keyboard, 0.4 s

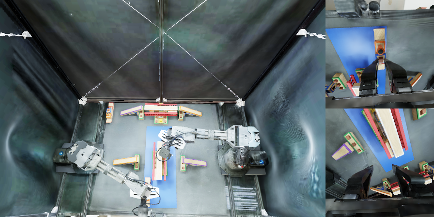R 54 1062 308, -5 100 1, -88 -5 48, 50. L -84 1152 54, 0 100 0, -100 0 1, 13. Camera 1233, 1 89 45, 100 -1 0

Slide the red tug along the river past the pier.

R> x1 L> a4 f1 w44 x13
